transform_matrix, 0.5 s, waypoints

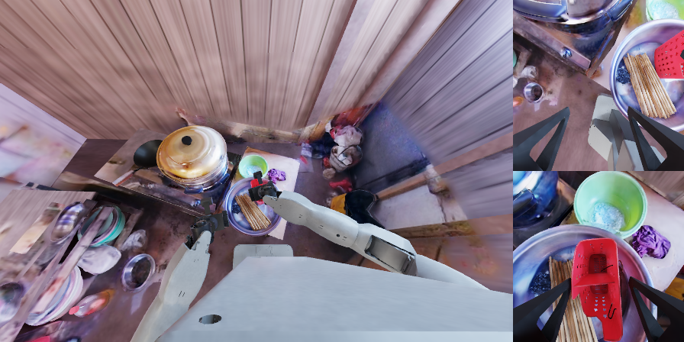R 449 41 136, 47 18 -87, 36 -93 0, 89. L 278 251 207, 38 9 -92, 23 -97 -1, 89. Base. Head 0 62. Camera 161 59 895, 47 0 -88, 0 -100 0
right matrix: 0.810 0.356 0.467 0.449 0.309 -0.934 0.177 0.041 0.499 0.001 -0.867 0.136; gripper: 0.089
left matrix: 0.896 0.226 0.382 0.278 0.205 -0.974 0.094 0.251 0.393 -0.006 -0.920 0.207; gripper: 0.089
base: 0.000 0.000 0.000
head: 0.000 1.080

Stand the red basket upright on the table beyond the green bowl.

right matrix: 0.803 0.356 0.478 0.462 0.308 -0.934 0.180 0.046 0.511 0.003 -0.860 0.127
left matrix: 0.896 0.226 0.382 0.278 0.206 -0.974 0.094 0.251 0.393 -0.006 -0.920 0.208
